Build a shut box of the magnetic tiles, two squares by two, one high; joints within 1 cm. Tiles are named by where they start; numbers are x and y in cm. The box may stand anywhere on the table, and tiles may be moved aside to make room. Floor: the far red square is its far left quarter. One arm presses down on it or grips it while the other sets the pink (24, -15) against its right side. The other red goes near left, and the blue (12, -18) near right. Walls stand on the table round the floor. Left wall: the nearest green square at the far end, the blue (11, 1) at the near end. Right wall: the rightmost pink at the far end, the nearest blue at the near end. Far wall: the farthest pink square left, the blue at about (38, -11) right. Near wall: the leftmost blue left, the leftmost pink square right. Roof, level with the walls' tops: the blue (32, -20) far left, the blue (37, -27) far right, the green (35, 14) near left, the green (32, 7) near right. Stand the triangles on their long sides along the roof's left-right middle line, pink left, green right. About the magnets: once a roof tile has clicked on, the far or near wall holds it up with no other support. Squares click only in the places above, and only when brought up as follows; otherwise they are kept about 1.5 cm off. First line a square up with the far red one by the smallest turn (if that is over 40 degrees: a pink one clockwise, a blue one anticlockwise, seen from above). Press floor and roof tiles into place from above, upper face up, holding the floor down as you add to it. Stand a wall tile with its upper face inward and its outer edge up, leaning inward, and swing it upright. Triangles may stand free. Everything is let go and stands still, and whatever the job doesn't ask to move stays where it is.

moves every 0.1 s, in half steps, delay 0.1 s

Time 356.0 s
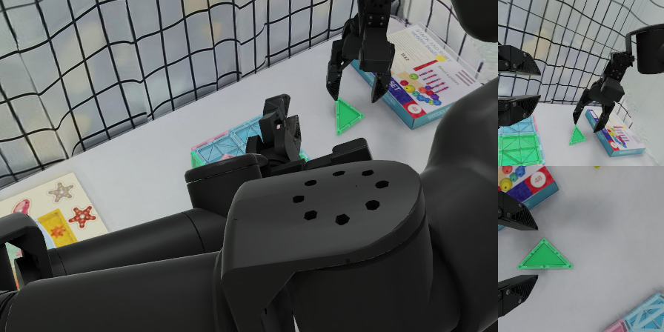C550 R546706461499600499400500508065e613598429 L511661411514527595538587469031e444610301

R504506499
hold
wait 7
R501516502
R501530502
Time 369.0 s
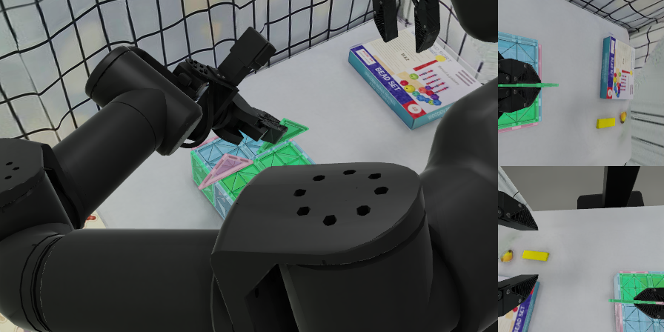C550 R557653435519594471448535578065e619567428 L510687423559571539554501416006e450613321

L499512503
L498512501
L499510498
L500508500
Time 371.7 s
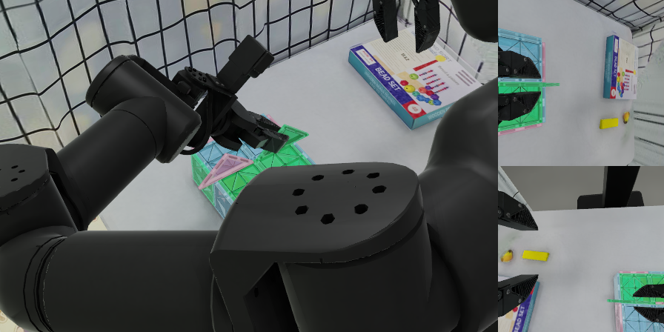C550 R557653435519594471448535578065e619567428 L509689422559571539554500416021e450613320

L442444467
L431442460502500499528
L430444458502500499528
L442456467503498501522
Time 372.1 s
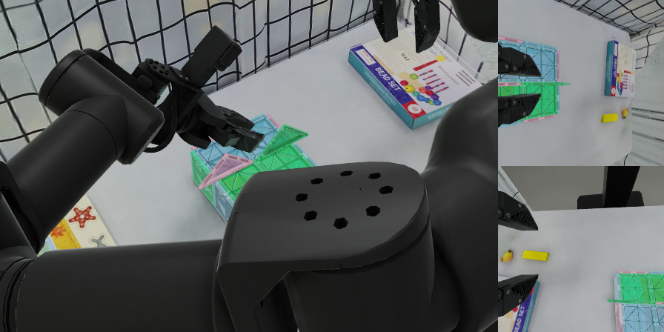C550 R557653435519594471448535578065e619567428 L499681416560570538554500416027e445608312

L462468478503498501509
L476478483e495498476
L480482488e497502482
L486490492
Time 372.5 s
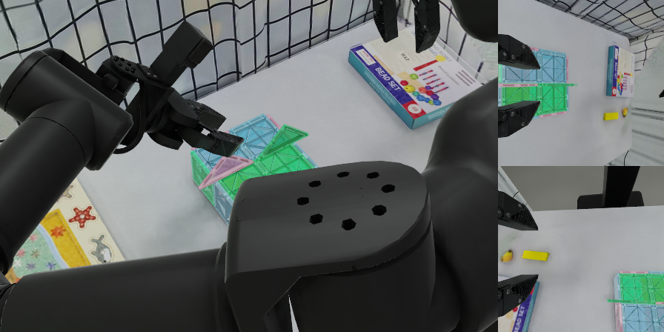C550 R557653435519594471448535578065e619567428 L490674410559570539554501416048e442604303

L489492494
L491492493
L489490494
L489490494
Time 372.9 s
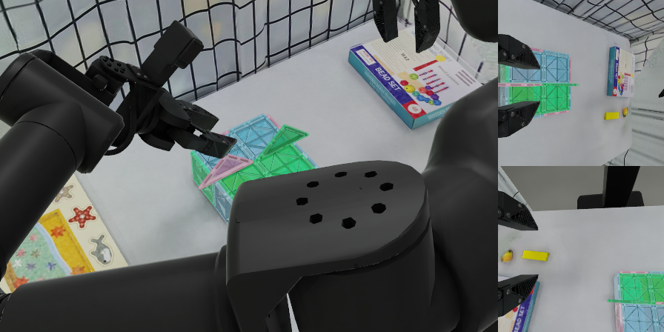C550 R557653435519594471448535578065e619567428 L487672408559570539555501416048e441603301

L487490494
L490490495
L496492500
L500496500
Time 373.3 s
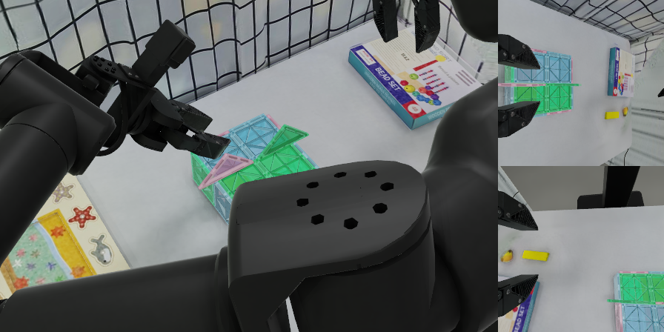C550 R557653435519594471448535578065e619567428 L485671407559570539555501416048e441602299

hold
hold
hold
hold
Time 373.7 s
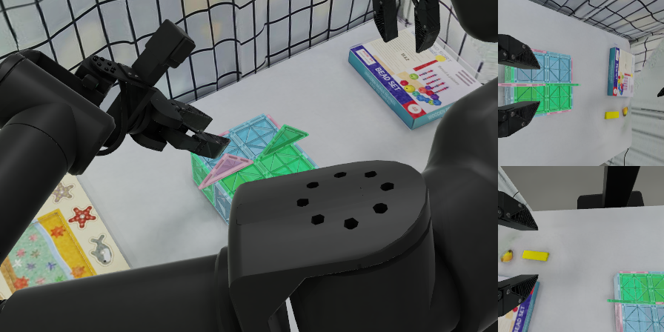C550 R557653435519594471448535578065e619567428 L485671407559570539555501416048e441602299

hold
hold
hold
hold
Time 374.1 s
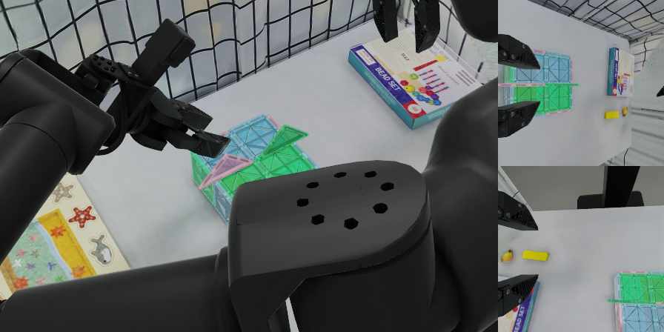C550 R557653435519594471448535578065e619567428 L485671407559570540555501416048e441602299

hold
hold
hold
hold
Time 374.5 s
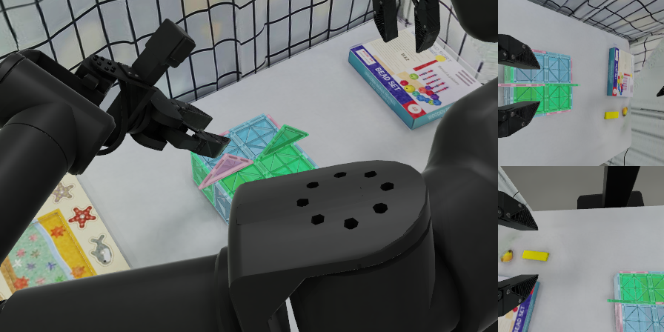C550 R557653435519594471448535578065e619567428 L485671407559570540555501416048e441602299

done
